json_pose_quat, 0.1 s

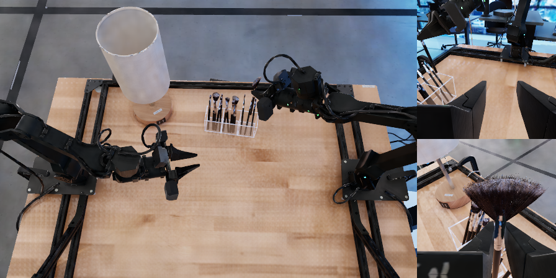R 220 -107 202, 47 77 -44, 78 -59 -19, 7. L -17 73 224, 24 -96 -17, -97 -25 0, 26. Camera -326 35 1025, 42 0 -91, 2 -100 1
{"right": {"position": [0.220, -0.107, 0.202], "rotation": [0.307, -0.781, -0.330, -0.433], "gripper": 0.007}, "left": {"position": [-0.017, 0.073, 0.224], "rotation": [0.395, 0.603, -0.469, 0.510], "gripper": 0.026}}

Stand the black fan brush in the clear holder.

{"right": {"position": [0.220, -0.107, 0.199], "rotation": [0.308, -0.781, -0.330, -0.432], "gripper": 0.000}, "left": {"position": [-0.018, 0.073, 0.224]}}
